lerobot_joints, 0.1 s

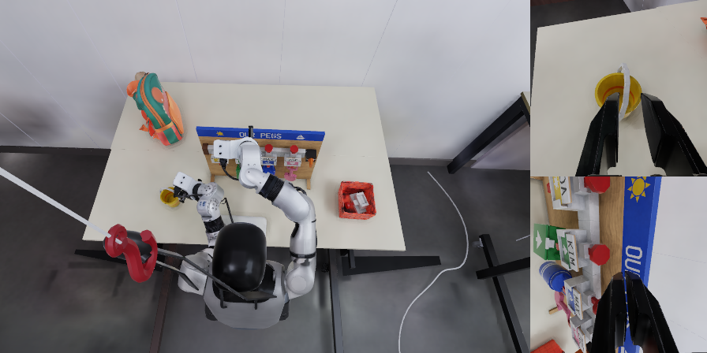R joints -137 -25 80 32 21 57 62, 387 34 328, 69 18 -71, 71 2 70, 0. L joints -51 -9 25 -17 -15 57 86, 313 278 122, 25 83 -50, 96 -29 0, 17. Camera -107 -45 1069, 46 1 -89, 4 -100 1
{"right_j1.pos": -136.9, "right_j2.pos": -25.0, "right_j3.pos": 79.7, "right_j4.pos": 32.0, "right_j5.pos": 21.1, "right_j6.pos": 57.2, "right_j7.pos": 62.0, "right_grip.pos": 0, "left_j1.pos": -50.9, "left_j2.pos": -9.5, "left_j3.pos": 25.1, "left_j4.pos": -16.5, "left_j5.pos": -15.1, "left_j6.pos": 57.1, "left_j7.pos": 86.3, "left_grip.pos": 21}

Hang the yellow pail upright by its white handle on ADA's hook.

{"right_j1.pos": -136.9, "right_j2.pos": -25.0, "right_j3.pos": 79.7, "right_j4.pos": 32.0, "right_j5.pos": 21.1, "right_j6.pos": 57.2, "right_j7.pos": 62.0, "right_grip.pos": 0, "left_j1.pos": -50.9, "left_j2.pos": -9.5, "left_j3.pos": 25.1, "left_j4.pos": -16.5, "left_j5.pos": -15.0, "left_j6.pos": 57.1, "left_j7.pos": 86.2, "left_grip.pos": 26}
